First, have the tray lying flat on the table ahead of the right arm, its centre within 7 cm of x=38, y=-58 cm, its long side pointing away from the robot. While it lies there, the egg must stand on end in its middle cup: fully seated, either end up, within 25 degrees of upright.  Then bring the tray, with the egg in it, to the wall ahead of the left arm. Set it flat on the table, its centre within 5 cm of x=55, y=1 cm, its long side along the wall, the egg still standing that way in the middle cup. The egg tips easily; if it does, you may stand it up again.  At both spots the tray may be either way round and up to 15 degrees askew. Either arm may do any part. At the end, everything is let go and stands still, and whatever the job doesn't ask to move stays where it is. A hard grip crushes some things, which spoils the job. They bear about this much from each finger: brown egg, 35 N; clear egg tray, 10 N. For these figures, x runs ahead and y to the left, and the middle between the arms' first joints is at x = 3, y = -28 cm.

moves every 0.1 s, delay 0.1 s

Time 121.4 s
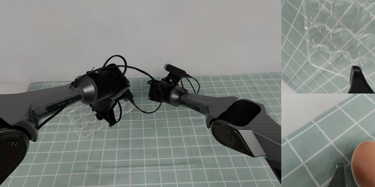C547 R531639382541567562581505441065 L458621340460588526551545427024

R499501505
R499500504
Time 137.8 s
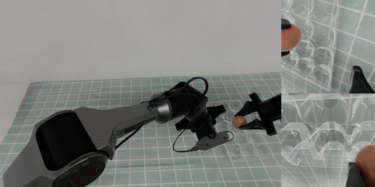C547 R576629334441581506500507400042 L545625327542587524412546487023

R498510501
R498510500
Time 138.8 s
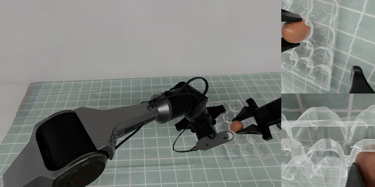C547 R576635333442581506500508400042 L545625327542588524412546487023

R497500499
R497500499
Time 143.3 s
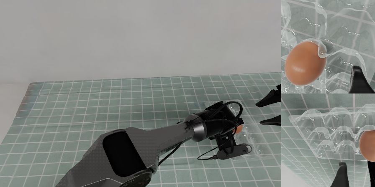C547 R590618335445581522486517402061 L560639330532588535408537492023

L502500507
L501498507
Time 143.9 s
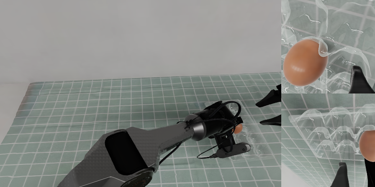C547 R590618335445581522486517402061 L560640331533587536408538492023

L500500501500500499483
L500501500499501499493
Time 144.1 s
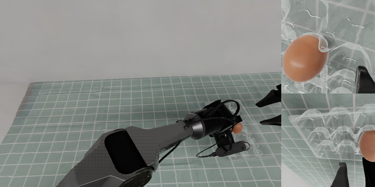C547 R590618335445581522486517402061 L560640332534587536408539492009

L500501499
L500501498
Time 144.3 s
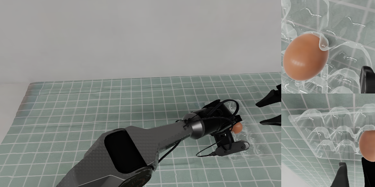C547 R590618335445581522486517402061 L561640333534587536408539492005

L500501498
L499501498
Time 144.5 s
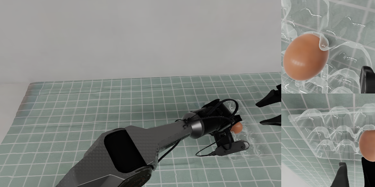C547 R590618335445581522486517402061 L561640333535587535408539493005

L499501498
hold
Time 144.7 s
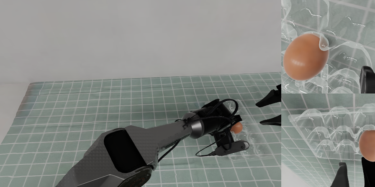C547 R590618335445581522486517402061 L561640333535587535408540493005

hold
hold
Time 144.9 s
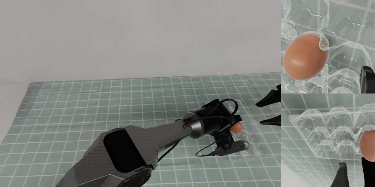C547 R590618335445581522486517402061 L561640333535587535409540493005

hold
L500497499
L500493499
L500487499
L500480500
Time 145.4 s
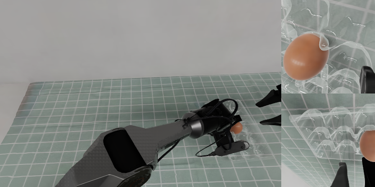C547 R590618335445581522486517402061 L560640332534587535408539492005

L501481501
L503483502
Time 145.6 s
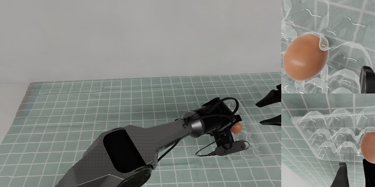C547 R590618335445581522486517402061 L559639332533588534408537492005

L504485503
L505486503502500498500
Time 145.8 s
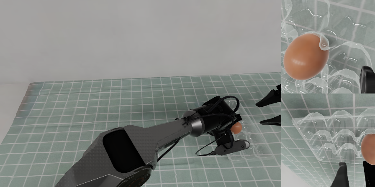C547 R590618335445581522486517402061 L559638332532589533407537492005

L505487503502500498500
L505488503502500498500
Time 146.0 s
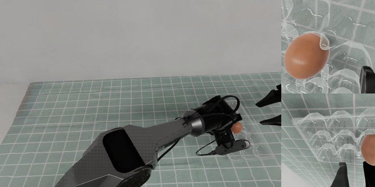C547 R590618335445581522486517402061 L559637332532588533408537491005

L503492502
L502495500
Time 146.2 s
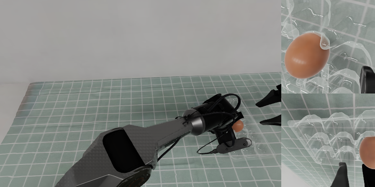C547 R590618335445581522486517402061 L560636332533588534408538492005

L501497500
L501497500
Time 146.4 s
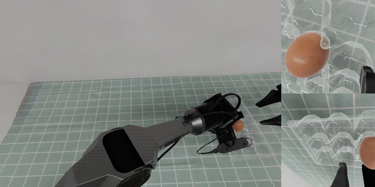C547 R590618335445581522486517402061 L560635332534588534408538492005

L501498500
hold
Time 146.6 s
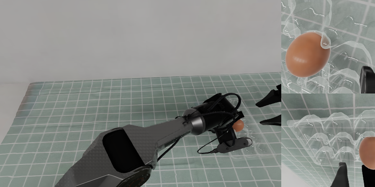C547 R590618335445581522486517402061 L560635332534588534408539492005

hold
hold
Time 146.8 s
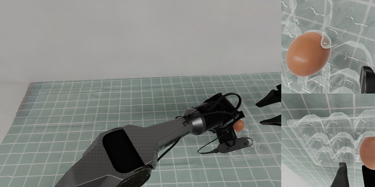C547 R590618335445581522486517402061 L561635332534588534408539492005

hold
hold
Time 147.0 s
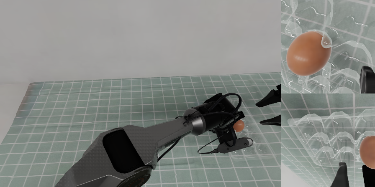C547 R590618335445581522486517402061 L561635332534588534408539492005

hold
L496499501500498500500
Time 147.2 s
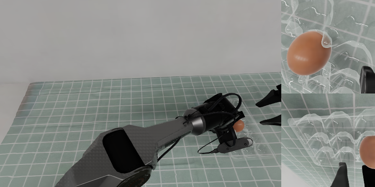C547 R590618335445581522486517402061 L561635332534588535408539492005

L491499502500496500500
L483500504500492500500
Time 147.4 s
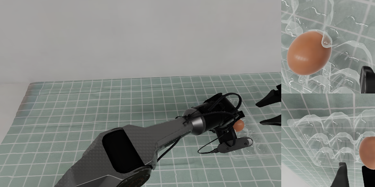C547 R590618335445581522486517402061 L560634332534587535408539491005

L477501507500490500500
L467501511500488499500
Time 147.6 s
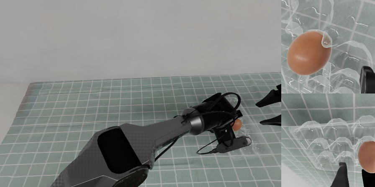C547 R590618335445581522486517402061 L557634332532588536408538488005

L460501515500486499500
L450501519501484499500
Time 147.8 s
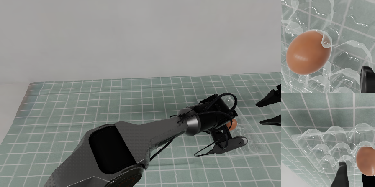C547 R590618335445581522486517402061 L553633332529588538409538483005

L443501522501482499500
L437502522500482499500
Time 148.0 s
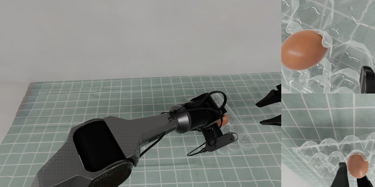C547 R590618335445581522486517402061 L544633335526588541411538475005

L434502522500481499500
L433502522500482499500
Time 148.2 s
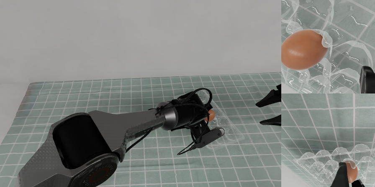C547 R590618335445581522486517402061 L534633338521587544414538466005

L433502521501482499500
L433503520500482499500
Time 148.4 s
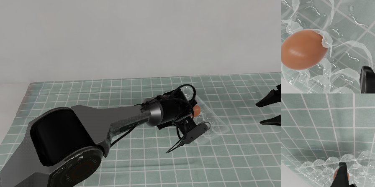C547 R590618335445581522486517402061 L523632341517587546418538457005

L432504520500482499500
L432504520500483499500
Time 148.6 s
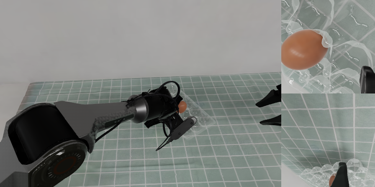C547 R590618335445581522486517402061 L512632344512587548423538450005

L432505519500483499500
L432505519500482499500
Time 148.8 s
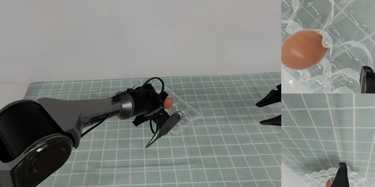C547 R590618335445581522486517402061 L501632348508587549428539442005

L432505518500481500500
L431506518500480500500
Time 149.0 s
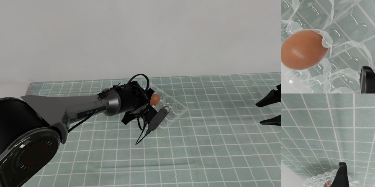C547 R590618335445581522486517402061 L490632351503587550434539435005

L431506517500480500500
L432507516500479499500
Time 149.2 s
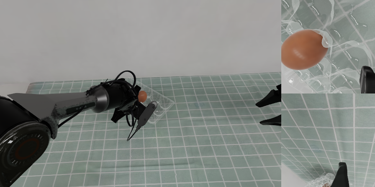C547 R590618335445581522486517402061 L479632354497587550442539429005

L433508516499478499500
L437509514499477499500
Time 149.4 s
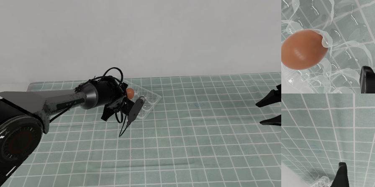C547 R590618335445581522486517402061 L469632357491586550451540422005

L441509513499476500500
L449511510499476500500
